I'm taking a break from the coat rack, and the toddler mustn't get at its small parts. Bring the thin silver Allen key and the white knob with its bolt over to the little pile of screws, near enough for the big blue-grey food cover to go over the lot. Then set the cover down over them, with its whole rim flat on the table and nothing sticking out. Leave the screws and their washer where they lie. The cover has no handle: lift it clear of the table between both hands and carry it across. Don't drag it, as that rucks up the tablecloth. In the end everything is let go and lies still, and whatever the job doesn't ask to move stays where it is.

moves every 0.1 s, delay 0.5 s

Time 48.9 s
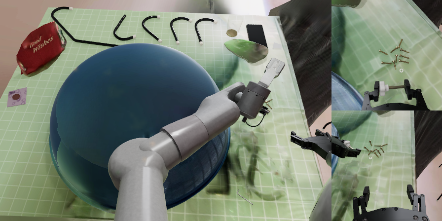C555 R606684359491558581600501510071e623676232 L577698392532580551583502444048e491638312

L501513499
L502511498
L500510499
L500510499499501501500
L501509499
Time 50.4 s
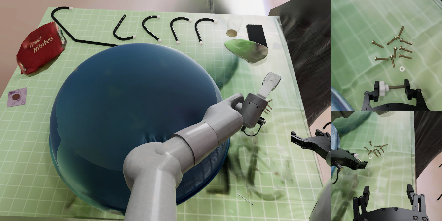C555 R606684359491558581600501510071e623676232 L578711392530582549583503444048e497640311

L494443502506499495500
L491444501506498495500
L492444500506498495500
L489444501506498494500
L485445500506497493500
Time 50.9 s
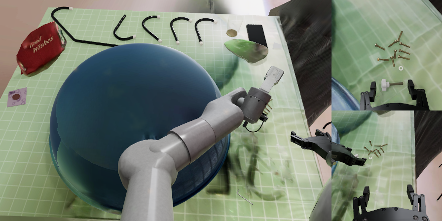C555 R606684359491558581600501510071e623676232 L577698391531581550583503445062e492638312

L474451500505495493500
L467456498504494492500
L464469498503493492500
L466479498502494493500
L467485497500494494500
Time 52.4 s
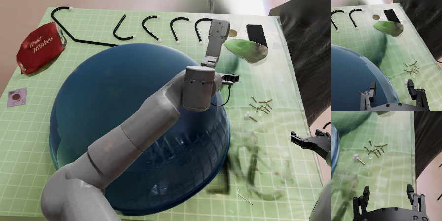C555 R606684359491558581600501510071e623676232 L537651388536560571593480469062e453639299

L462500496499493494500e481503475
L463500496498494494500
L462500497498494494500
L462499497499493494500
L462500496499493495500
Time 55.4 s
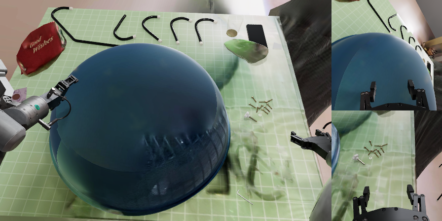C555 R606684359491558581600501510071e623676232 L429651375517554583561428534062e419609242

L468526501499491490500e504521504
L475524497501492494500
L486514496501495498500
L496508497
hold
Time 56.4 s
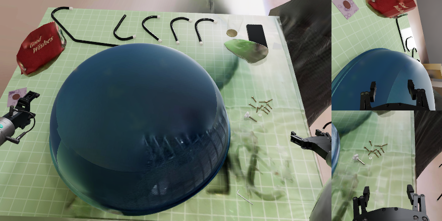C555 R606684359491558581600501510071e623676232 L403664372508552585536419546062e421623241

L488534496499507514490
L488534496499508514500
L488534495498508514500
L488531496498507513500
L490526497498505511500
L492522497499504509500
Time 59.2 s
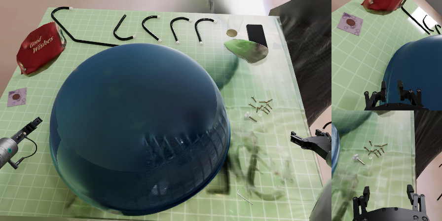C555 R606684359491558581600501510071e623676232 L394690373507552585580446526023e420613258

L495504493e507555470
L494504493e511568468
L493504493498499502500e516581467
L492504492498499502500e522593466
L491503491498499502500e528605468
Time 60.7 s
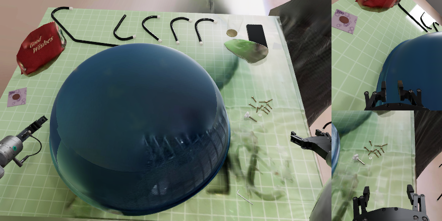C555 R606684359491558581600501510071e623676232 L397692375510553584581446524023e421620256

L468504477497494503500e581648507
L464504474497493503500e580645507
L461505472497492503500e579641507
L457506470497491503500e578637507
L453506467497490503500e577632507
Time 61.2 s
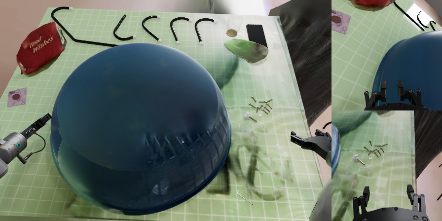C555 R606684359491558581600501510071e623676232 L401691378512552584581446522023e421624256

L449507465496489504500e576627506
L445508462496489504500e574622506
L442509460496488504500e573617506
L438511458495487504500e571611506
L435513456495486503500e569605506
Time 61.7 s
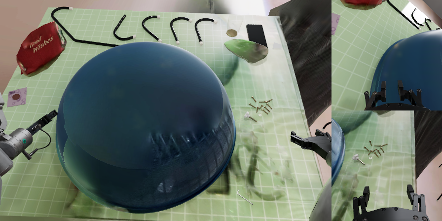C555 R606684359491558581600501510071e623676232 L406690381516551584582445518023e423629256

L433514453495485503500e567600505
L430517451494484503500e564594505
L428520449493483502500e561587504
L426523447493482502500e558581503
L424526445492481501500e555575502
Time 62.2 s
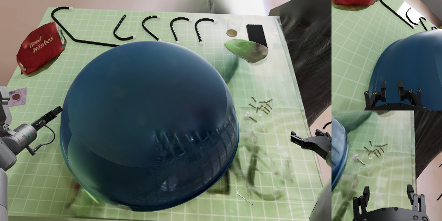C555 R606684359491558581600501510071e623676232 L409688384519550584583446514023e425636256

L423528444492480501500e551568500
L423530443491480500500e548562499
L424532442491480499500e544556498
L425535441490479499500e539550496
L427536442490480498500e535544494
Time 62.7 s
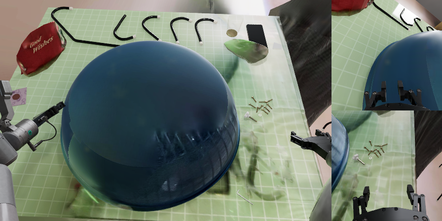C555 R606684359491558581600501510071e623676232 L411685386521548585584447509023e429644258

L430537442490480498500e531538492
L434537444490481498500e526533491
L438536446491483498500
L443533449492484498500e510517482
L453528456492488500500e507513484
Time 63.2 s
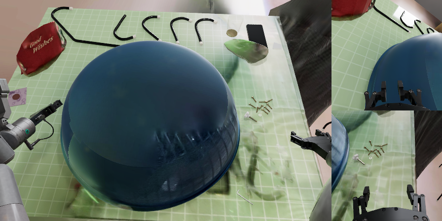C555 R606684359491558581600501510071e623676232 L408683385519548586585449510023e435651260

R489504491498495499460 L463518465495491500500
R479508482497490498460 L461517465496491501500
R474511477496487498460 L461520464495491501500
R474512476496487498473 L461521463494491501500
R475511477496488498484 L462521463494491501500
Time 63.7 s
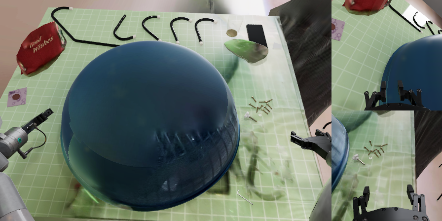C555 R606684359491558581600501510071e624675231 L402688380513551585583447520023e439657260

R474511476496488498494e527484492 L469514471496493501500
R474512477496487497500e529483495 L477508479498495500500
R476513477496487496500 L484504487499496500500
R475513477497488498500 L490503492
R475513477497488498500 L496502496
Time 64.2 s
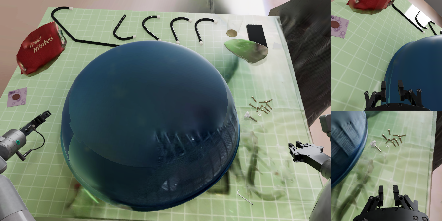C555 R594689349478563575596499529014e632671227 L398690376510553584582448523023e440658259

R476514476496487498500e521485504 L498501497
R476513477496487498500e521486508 L499500499
R477514479497488497500
R475514479497488497500
R477513480497489498500
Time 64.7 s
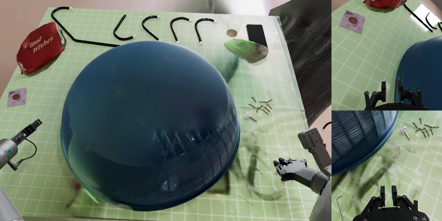C555 R582695337465568564587498550013e642665226 L393692371506555583581449528023e440658257

R482512484497491498500
R486510487498493499500e510493511
R493506493499496499500e509493509
R496505495499496498500
R494505494499496499500
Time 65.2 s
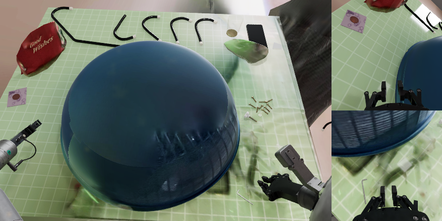C555 R570702325455573551574499567013e649660229 L392692371506555583581449528023e440659256

R493505494499497499500
R494505495499497499500
R494504496e504496507
R495504496499498500500e505495507
R497504496499497499500
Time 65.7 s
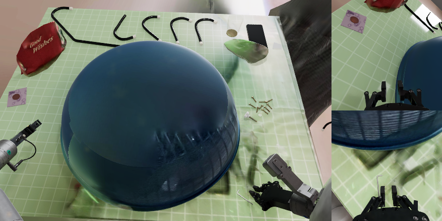C555 R565705321452575545568499574013e652658233 L392692371506555583581449528023e440659256

R496503496499497499500
R498502498
hold
hold
hold
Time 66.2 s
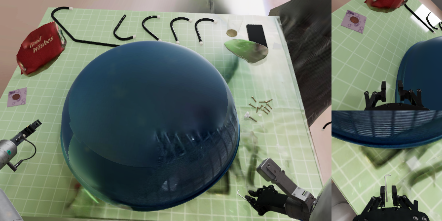C555 R562707318451576542564500576013e653658235 L392692371506555583581449528023e440659256

hold
R500503501
R499506502500499501500
R498505502
R499506502
R498506503
R497505502501499500500
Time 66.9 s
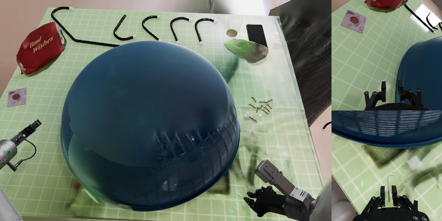C555 R561708318451577541563500577013e653658236 L392692371506555583581449528023e440659256

R498504501e503497506
R499505500e504496505
R502506501
R501506500
R501506500
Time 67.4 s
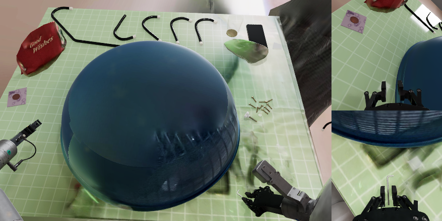C555 R560711319450576540562500578013e653658237 L392692371506555583581449528023e440659256

R501506500
R500500500
R500500500500500500500
hold
hold
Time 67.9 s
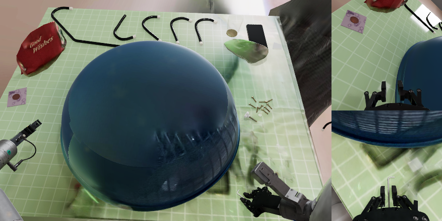C555 R560713319449576541562499579013e653657238 L392692371506555583581449528023e440659256

R501502499
R501503499
R500503499
R500502499
R501502499
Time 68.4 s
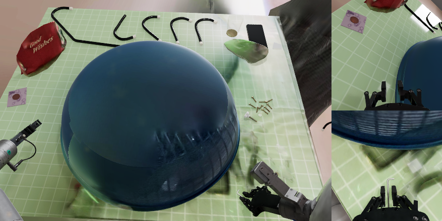C555 R560712320449575541562499579012e653657239 L392692371506555583581449528023e440659256

R501503499
R501502499
R501502499
R501502499
R501502499
R501503499499500500495
R501504499499500500495
R501504499500500500495
R500504498499500499495
R500503497
R500503497
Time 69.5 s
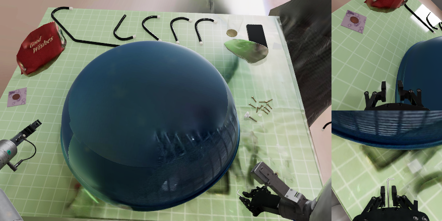C555 R559713320448575541562499579010e653657238 L392692371506555583581449528023e440659256

R500503497
R500503497
R500503497499500500505
R500503497
R500503497
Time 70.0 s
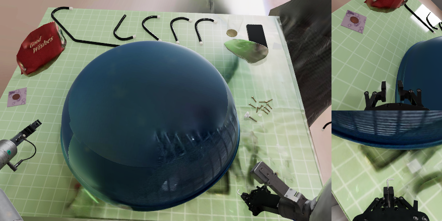C555 R560713320449575542562499578002e653657239 L392692371506555583581449528023e440659256

R500503497
R503489499
R505475501497501499500
R509472516499504499500
R512476529501507500500
R515486534501508501500
R516492536502508501500e499501515
R516496535502508500500e499500516
R517496535502507499500
R515497534501507500500
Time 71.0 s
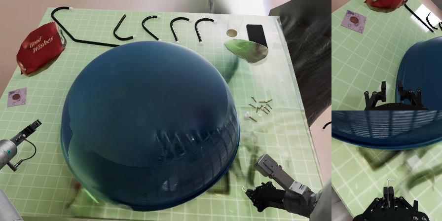C555 R564706324452578541566501575002e653658241 L392692371506555583581449528023e440659256

R515496535501508501500
R515496535501508501500
R516496535501508501500e497499519
R516495535501508500500e498497521
R517496536501507499500
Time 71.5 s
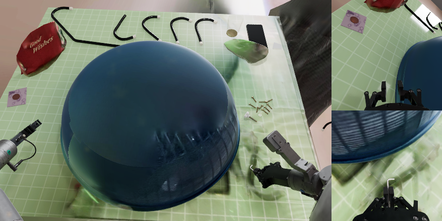C555 R572705340459578547575500566002e651659248 L392692371506555583581449528023e440659256

R515496535501507500500
R514496534501508501500
R515496534501508501500
R515496534501508501500e496495521
R509495522502505500500e502492515
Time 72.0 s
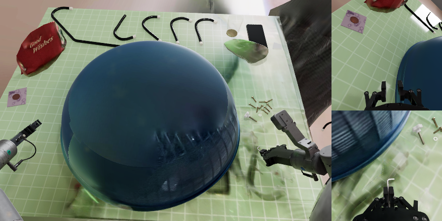C555 R580705357466578553584500554002e648660256 L392692371506555583581449528023e440659256

R508498519502503499500
R509502520501504500500
R509502521501504500500
R503499513
R501502508501501501500
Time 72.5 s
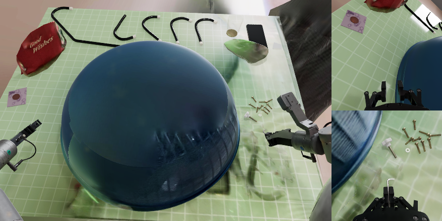C555 R587705371472577557590500543002e644660264 L392692371506555583581449528023e440659256

R500505506501501501500e503495505
R500507505e503494506
R503505505
R502504505500501500500
R502504505
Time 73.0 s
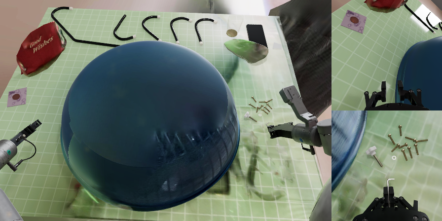C555 R590708378475577559592500539002e643659268 L392692371506555583581449528023e440659256

R499503505
R499502504501501500500
R498500503
R498498502e503496502
R499498502e504496502
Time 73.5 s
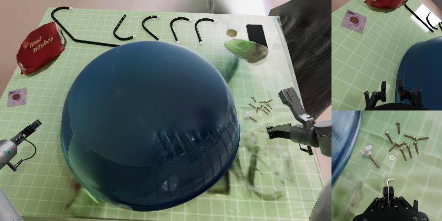C555 R592712380476578558593500538002e644658269 L392692371506555583581449528023e440659256

R501497502
R500497502
R500497502
R499498501
R499498501
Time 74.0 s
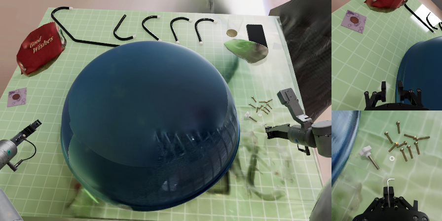C555 R591713380477578558593500537002e643658270 L392692371506555583581449528023e440659256

R499498501
hold
hold
hold
hold
R500499500500500500521 L501501500499499495500
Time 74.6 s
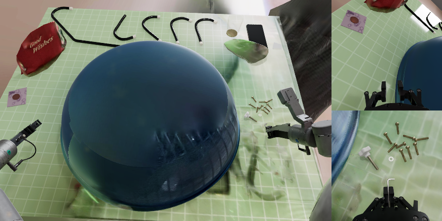C555 R591713381477577559593500537002e644657270 L392692371506555583581449528023e440659257

R500498500500500500521 L503502500498497490500
R500486500500502504515 L503501501497496488500
R501473500499505507500 L504501501497497488500
R501469502498508509500 L504500502498497488500
R496471504498509511500 L504501501498496488500
R490480508498510514500e491506503 L504501501497496488500e498496506
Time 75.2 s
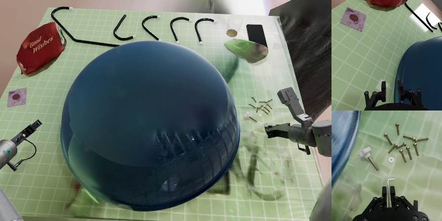C555 R591712381477577559593500537020e643658270 L393693371508556583577444531023e440659258

R489487510498512515500e490505505 L504500502497496488500e496494505
R491494513497512514500 L502503499496497490500
R488496513497511514500 L504502501497497489500
R488500513497512514500 L503501501497497488500
R487501513497512515500 L502503499496497489500
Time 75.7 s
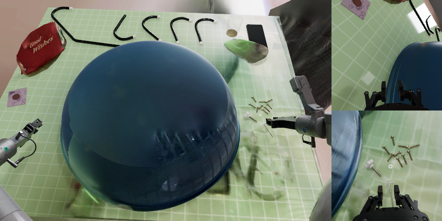C555 R589699382471574560595519523022e640660270 L396693372516556581560429537023e441658263

R486503513497512515500e482508505 L502504498496496490500
R487503514497512515500e482506505 L504503499497497489500
R487503514497511514500 L504503500497497489500
R487501514497511515500 L501503499496497490500
R487501514497511515500 L503502500496496489500
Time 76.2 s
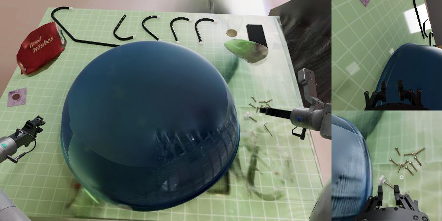C555 R584696389466569563590543501022e632664272 L398694372523557579542421544023e438654265

R487501514497512515500 L502503499496496489500
R486501514497512515500 L504503501499493495500
R486502513497511514500 L504505501500490502500
R488502512497510513500 L507506498501491504500e505518467
R489501511498509511500 L506505498501493504500e501510471
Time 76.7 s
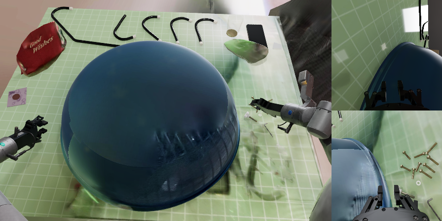C555 R577697396462563567574565481022e622667275 L400695372530556578522417551023e437653265

R491501509498507509500 L504507496499495505500
R494501504499504506500 L504504498500497503500
R496500504499503505500 L502503499500497502500
R495501505499504505500e502498503 L501502500500496502500
R494501506499504506500e503497504 L502502499500496502500
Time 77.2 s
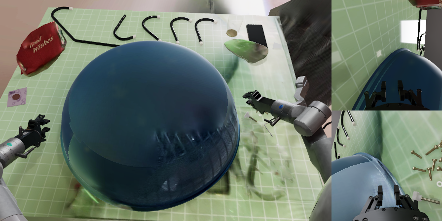C555 R572697403462558572551578465022e612669276 L402696373518555582514416553023e439657259

R496502505499504505500 L502502499501496503500
R496502505499505505500 L502503499501496503500
R494501503499503504500 L502502499
R497501501
Re506498501
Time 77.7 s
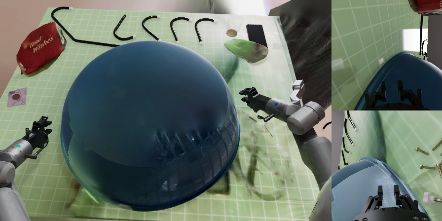C555 R569697406461555574540582460022e609669278 L403697373510555583514417553023e441661254

Re506498501
hold
hold
hold
hold
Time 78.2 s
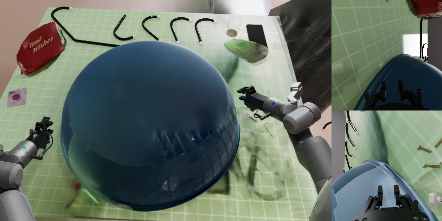C555 R567697407461554575533584457022e608668278 L404697373506554584514417553023e443663252

hold
hold
hold
hold
hold
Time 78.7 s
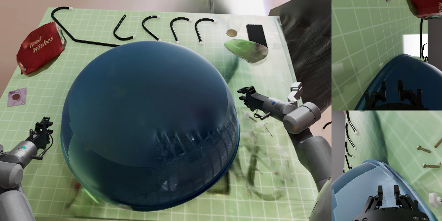C555 R567697407462554575534584457022e609668279 L404697373506554584514417553023e443663252

hold
R495500500 L505500502
R491500500 L510500504
R487500500 L515502506
R487501500500499499500 L516502506
R487500500e504497504 L514501505
R488500500e505497504 L513500504
R491500499 L512501503
R490500498 L512502503
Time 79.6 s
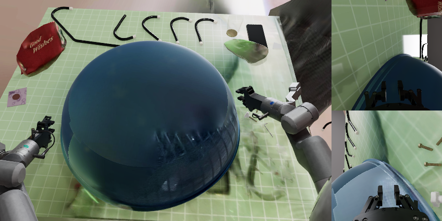C555 R565697407462554575534584457022e609668279 L406697374505555584514417553023e444663252

R485499497 L513502502
R479498495 L517502503
R473497493e499499502 L521502503
R467496492500496502500e500498503 L524502504
R468489491500494502500 L525495504500503498500
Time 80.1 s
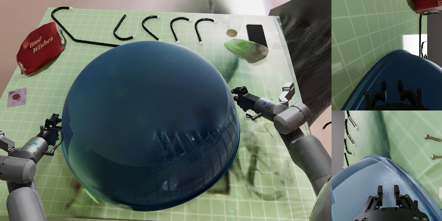C555 R561697407463555575535583457022e609667280 L411697376504554584514417553022e446665252

R468483491500494502500 L525488504501504498500
R468469492501494503500 L525475506502505497500
R467459493501493504500 L523466507502506497500
R467454494502493504500e503492510 L523459509504506498500
R467454494502493504500e504491511 L523459508504506498500
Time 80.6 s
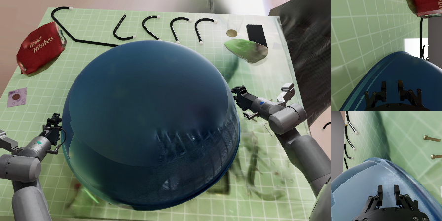C555 R561697407468556576535582454022e610666281 L411697376499557582514418556022e447666251

R467469492502492503500 L523474507503506498500
R466483492502492503500 L522487508503506498500
R467493490501493503500 L523496507502506497500
R467493490501493503500 L523496507503506497500
R467493490501492503500 L523497506503506497500
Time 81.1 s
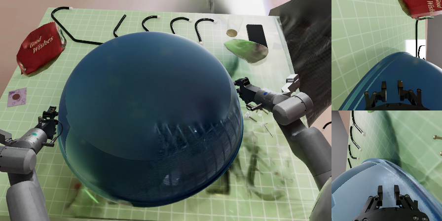C555 R562684408469557576534581453022e611664283 L412684375499557582513419557022e446665252

R467493491501492503500 L523497506502506497500
R467493491501492503500 L523498506502506498500
R467493491501492503500 L523497506502506498500
R467493491501492503500 L523497506502506498500
R482493490501493503500 L534497507502506498500
